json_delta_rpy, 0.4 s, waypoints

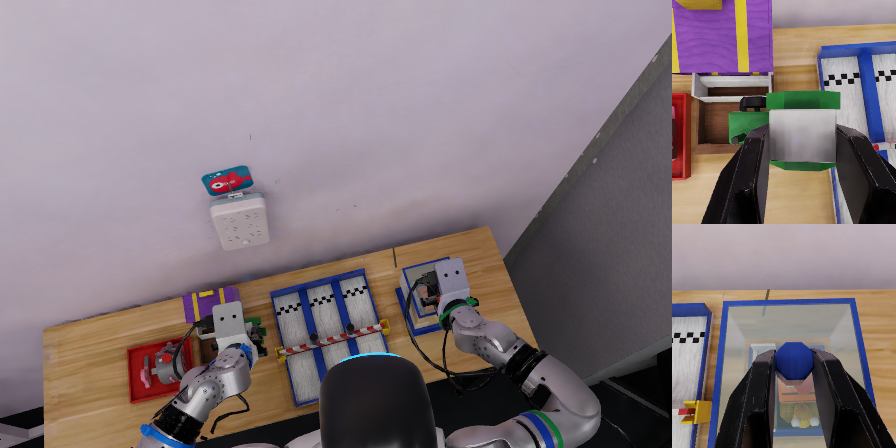R 334 -163 147, 75 16 -65, 21 -98 0, 20. L 254 198 157, 61 3 -79, 13 -99 6, 34. Camera -32 31 1159, 44 -1 -90, -5 -100 -1

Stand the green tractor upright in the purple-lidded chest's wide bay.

{"right": {"position": {"x": 0.0, "y": -0.1, "z": 0.0}, "grip": 0.00}, "left": {"position": {"x": 3.9, "y": 40.2, "z": -38.2}, "rotation": {"roll": 7.5, "pitch": 8.2, "yaw": 1.8}, "grip": 0.00}}
